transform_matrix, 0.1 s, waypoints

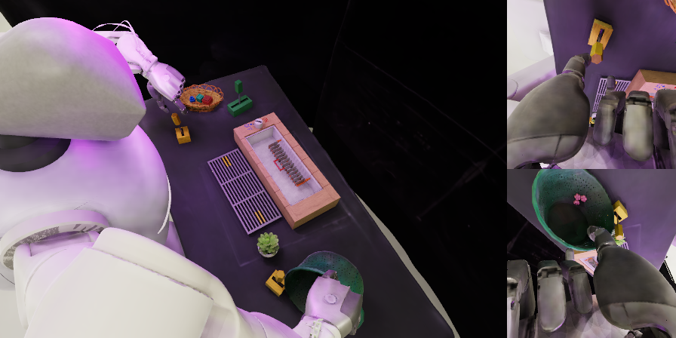R 388 -420 220, 30 -4 -95, -90 -33 -27, 42, tips -53 -69 200, -48 -121 199, -26 -77 97, -6 -79 92, 12 -86 83. L 289 312 158, 7 9 -99, 78 -62 0, 44, tips -51 70 197, -48 125 197, -27 81 94, -5 83 90, 13 89 80. Camera 208 -429 891, 24 47 -85, 89 -46 0
right matrix: 0.302 -0.904 0.304 0.388 -0.943 -0.330 -0.043 -0.420 0.139 -0.274 -0.952 0.220; gripper: 0.042; thumb: -0.053 -0.069 0.200; index: -0.048 -0.121 0.199; middle: -0.026 -0.077 0.097; ring: -0.006 -0.079 0.092; little: 0.012 -0.086 0.083
left matrix: 0.616 0.784 0.069 0.289 0.780 -0.620 0.087 0.312 0.111 0.000 -0.994 0.158; gripper: 0.044; thumb: -0.051 0.070 0.197; index: -0.048 0.125 0.197; middle: -0.027 0.081 0.094; ring: -0.005 0.083 0.090; little: 0.013 0.089 0.080

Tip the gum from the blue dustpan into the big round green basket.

right matrix: 0.368 -0.863 0.346 0.411 -0.904 -0.419 -0.083 -0.408 0.217 -0.283 -0.934 0.215; gripper: 0.045
left matrix: 0.612 0.788 0.070 0.289 0.783 -0.616 0.086 0.312 0.111 0.002 -0.994 0.158; gripper: 0.046
